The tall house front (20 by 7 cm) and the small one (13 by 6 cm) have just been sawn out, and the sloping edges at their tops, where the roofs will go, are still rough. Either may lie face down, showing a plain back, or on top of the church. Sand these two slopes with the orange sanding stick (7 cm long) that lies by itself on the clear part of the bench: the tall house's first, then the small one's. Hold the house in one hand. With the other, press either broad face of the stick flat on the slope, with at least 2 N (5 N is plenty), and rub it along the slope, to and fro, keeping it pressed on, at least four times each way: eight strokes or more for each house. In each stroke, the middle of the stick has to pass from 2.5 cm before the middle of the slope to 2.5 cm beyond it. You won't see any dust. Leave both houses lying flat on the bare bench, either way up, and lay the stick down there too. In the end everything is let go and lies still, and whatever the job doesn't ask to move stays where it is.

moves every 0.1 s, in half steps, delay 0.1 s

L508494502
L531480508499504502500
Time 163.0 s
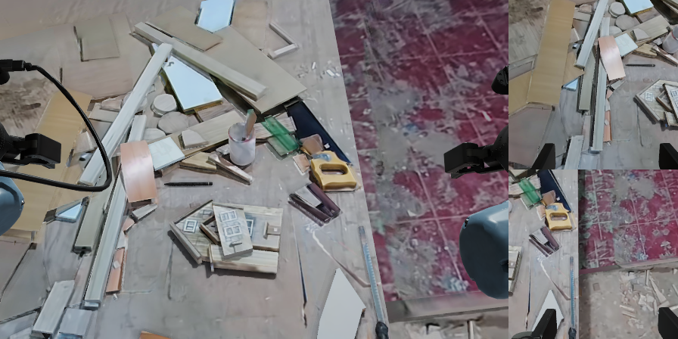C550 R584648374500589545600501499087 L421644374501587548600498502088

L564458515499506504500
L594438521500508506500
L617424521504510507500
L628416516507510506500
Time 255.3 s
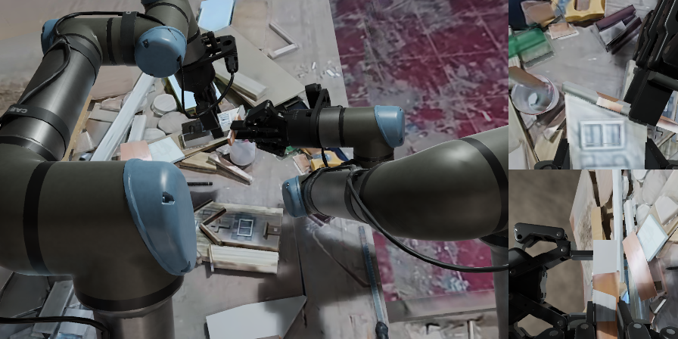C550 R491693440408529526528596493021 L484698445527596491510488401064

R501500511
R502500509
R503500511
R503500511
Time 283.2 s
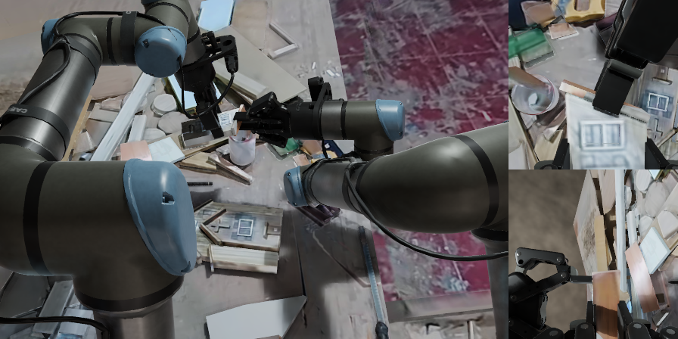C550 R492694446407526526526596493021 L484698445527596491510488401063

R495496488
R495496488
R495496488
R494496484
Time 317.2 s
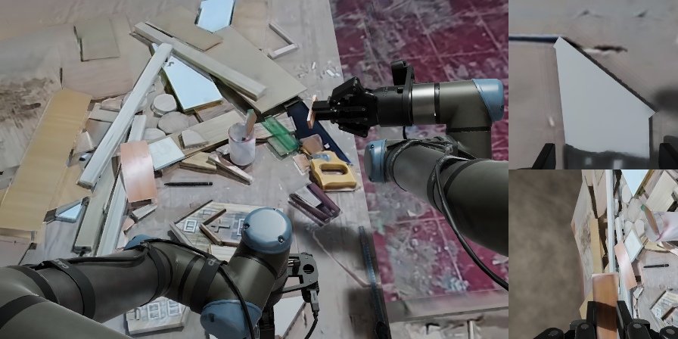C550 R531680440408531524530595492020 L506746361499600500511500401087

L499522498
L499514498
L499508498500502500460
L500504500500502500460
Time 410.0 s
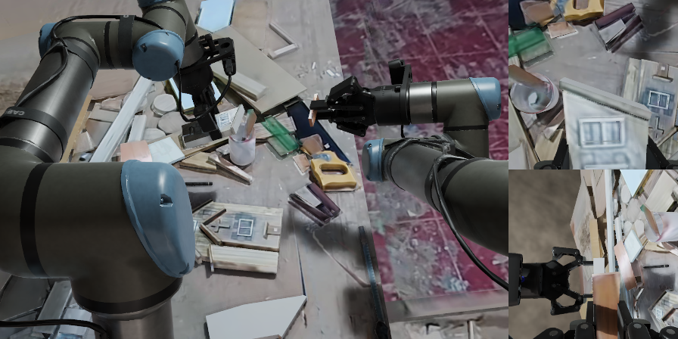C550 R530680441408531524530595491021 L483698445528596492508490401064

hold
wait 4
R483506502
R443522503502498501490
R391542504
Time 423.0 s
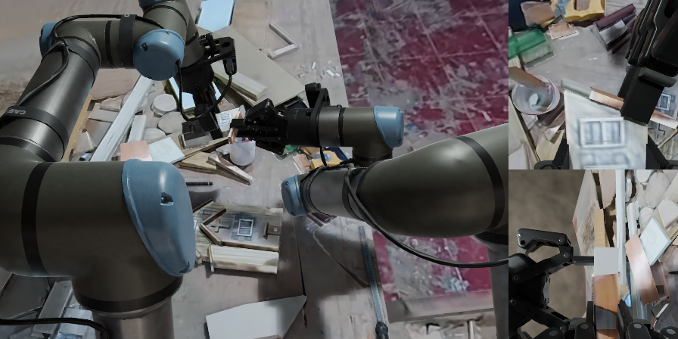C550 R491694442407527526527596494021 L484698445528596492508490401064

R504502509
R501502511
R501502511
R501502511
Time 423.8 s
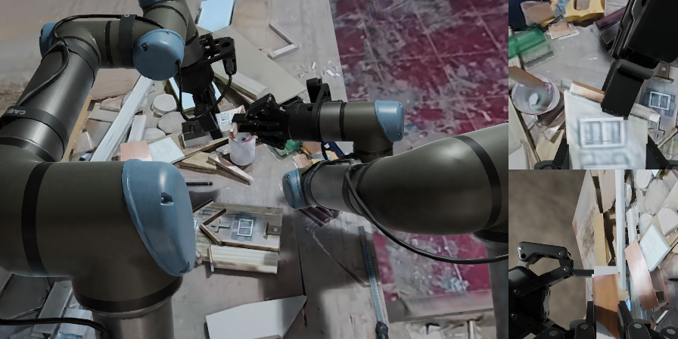C550 R492694446407527526527596494021 L484698445528596492508490401064

R502502509
R501502511
R503502511
R503502511
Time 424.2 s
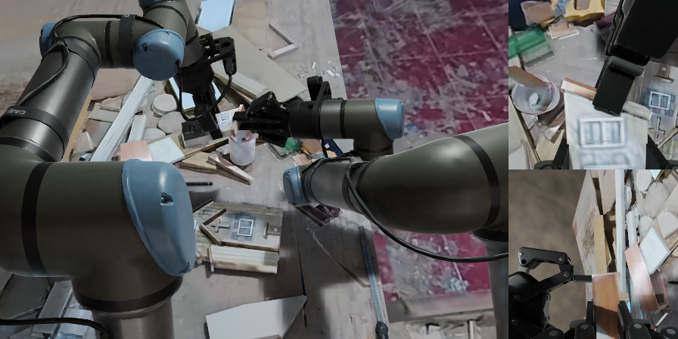C550 R492694448407527526527596494021 L484698445528596492508490401064

R503502511
R503500511
R501500511
R502502509
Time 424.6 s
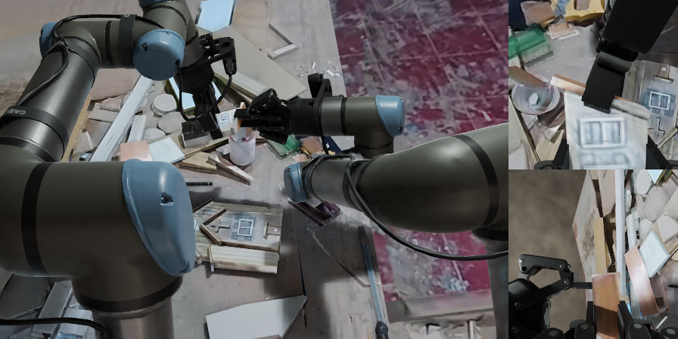C550 R493693449407527526527596494021 L484698445528596492508490401064

R502502509
R502502509
R502502509
R502502509
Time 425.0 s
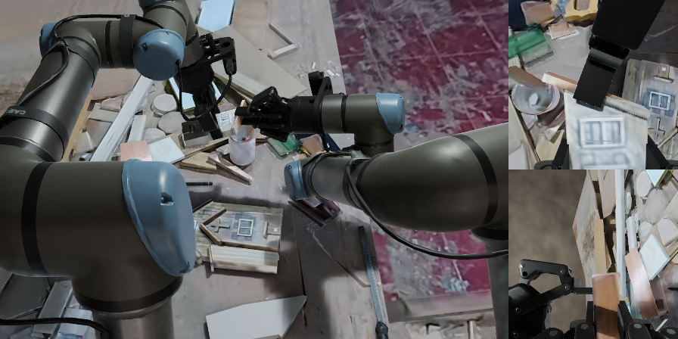C550 R493693451407527526527596494021 L484698445528596492508490401064

R502502507
R502502507
R500502506
R500502506
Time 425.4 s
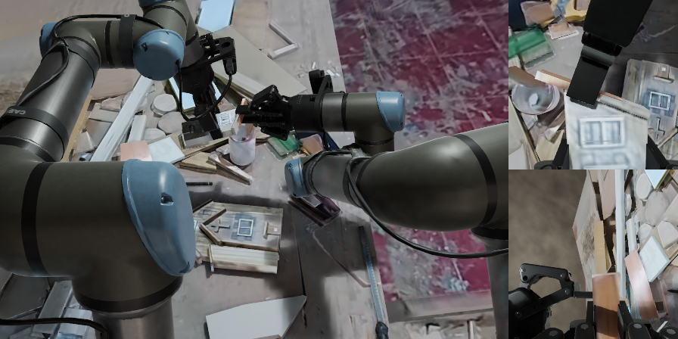C550 R494694452407527526527596494021 L484698445528596492508490401064

R500502506
R501502504
R500502506
R501502504
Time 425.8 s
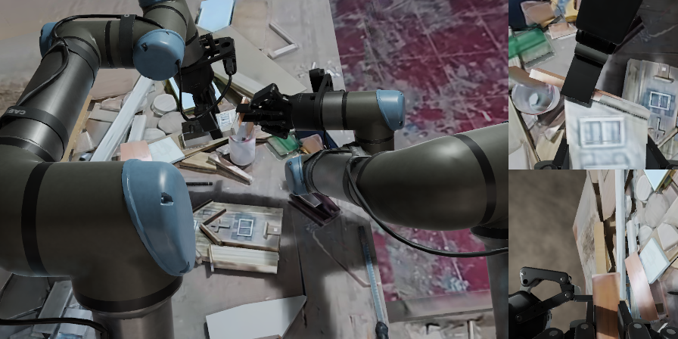C550 R494693453407527526527596494021 L484698445528596492508490401064

R502502507
R502502507
R501502504
hold
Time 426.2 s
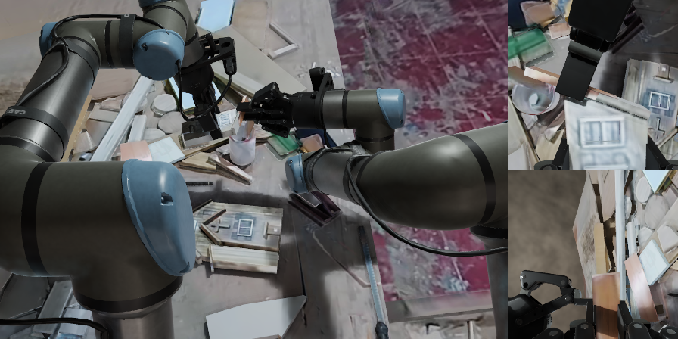C550 R494693454407527526527596494021 L484698445528596492508490401064

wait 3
R497502495
R496502491500502500490
R495500488
R493498486
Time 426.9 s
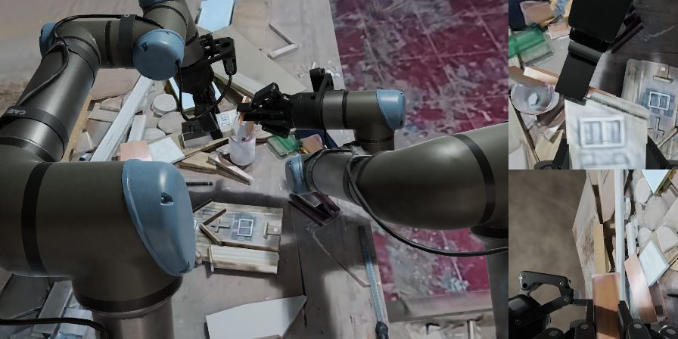C550 R494694453408527527527596494021 L484699445528596492508489401064

R492498483
R493498481
R493498481
R492498483
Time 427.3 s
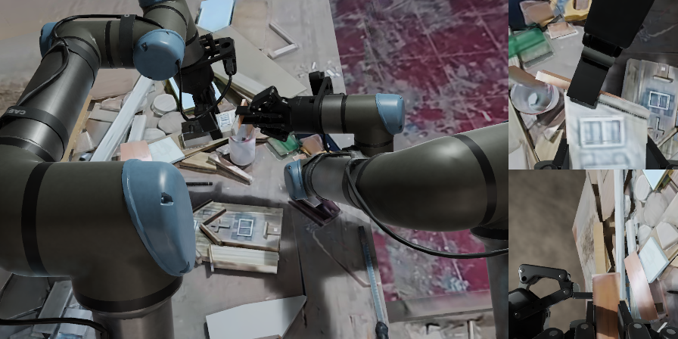C550 R493694451408527527527596494021 L484699445528596492508489401064

R492498483
R494498484
R492498483
R494498484
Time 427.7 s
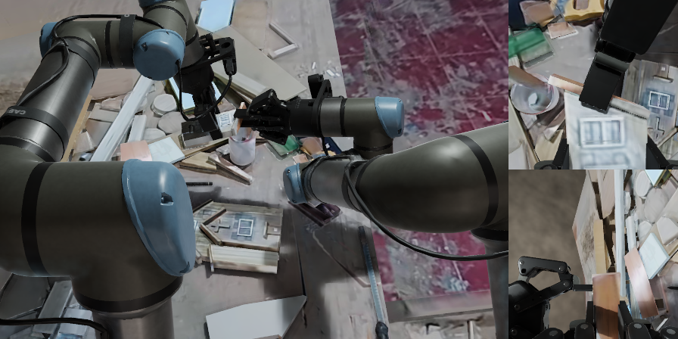C550 R493694449408527527527596494021 L484699445528596492508489401064

R492498483
R493498481
R492498483
R494498484
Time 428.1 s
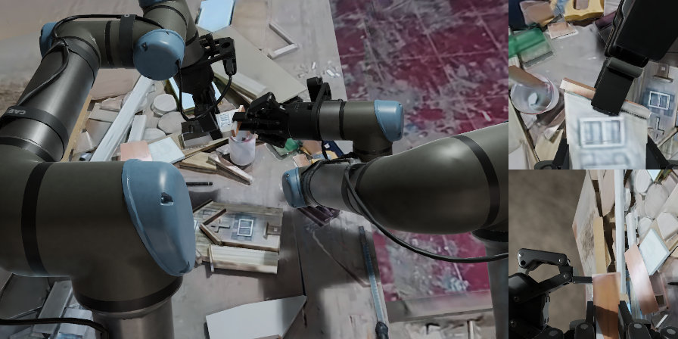C550 R492694446408527527527596494021 L484699445528596492508489401064

R494498484
R493498481
R494498484
R493498486
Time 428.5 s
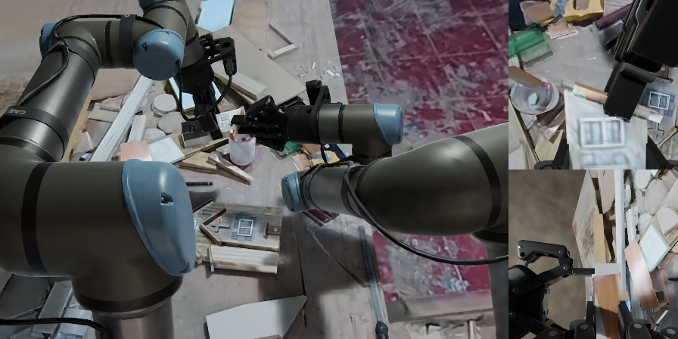C550 R491694444408527527527596494021 L484699445528596492508489401064

R495498488
R495498488
R495498488
R495498488
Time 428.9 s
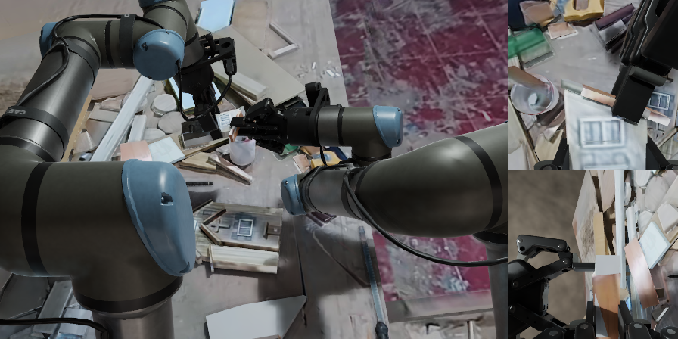C550 R491694443408527527527596494021 L484699445528596492508489401064

R495498488
R494498490
R494498490
R496498491
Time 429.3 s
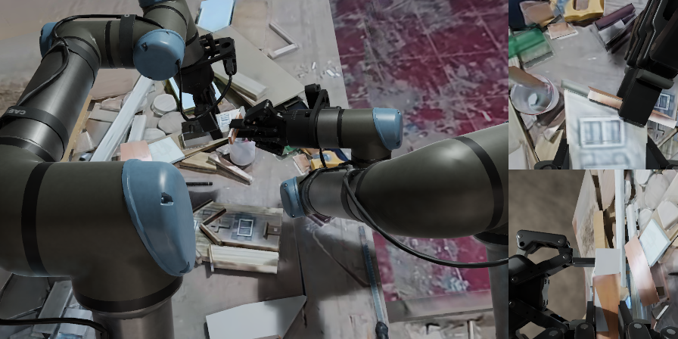C550 R491694442408527528527596494021 L484699445528596492508489401064

R495498488
R494498490
R494498490
R496498491
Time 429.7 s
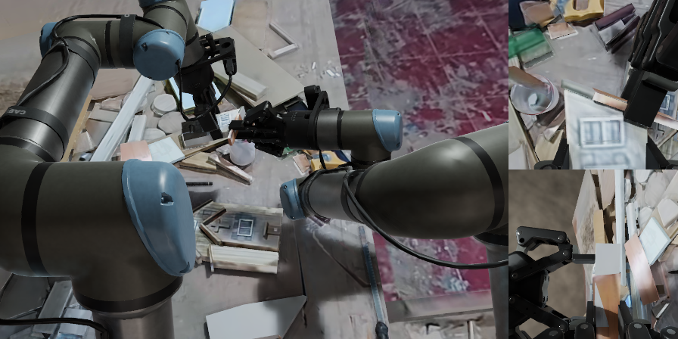C550 R490694441408527528527596494021 L484699445528596492508489401064

R494500490
R494500490
R496498493
R496498493
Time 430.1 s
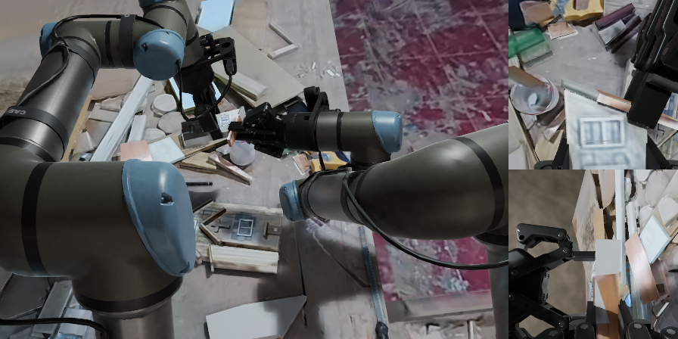C550 R490694440408527528527596494021 L484699445528596492508489401064

R497498495
R497498495
R497498495
R497498495
R497498495
R497498495
R497498495
R497498495
R497498497
R497498497
R497498497
R497498497
R498498499497500503490
R499500504497500505490
R500500506
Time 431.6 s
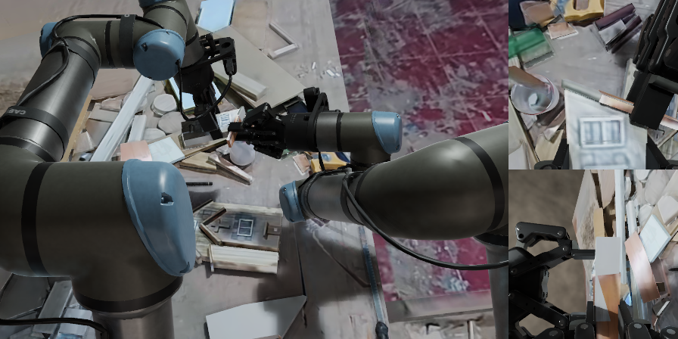C550 R490694440407526527525597492021 L484698445528596492508490401064

R502502509
R504502509
R503502511
R503502511
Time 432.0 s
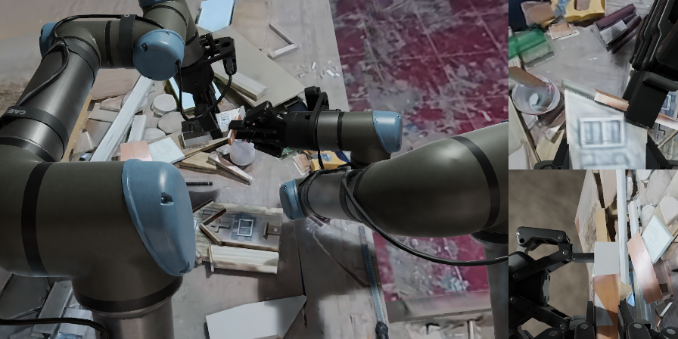C550 R490694441407525527524597492021 L484698445528596492508490401064

R503502511
R501502511
R501502511
R501502511
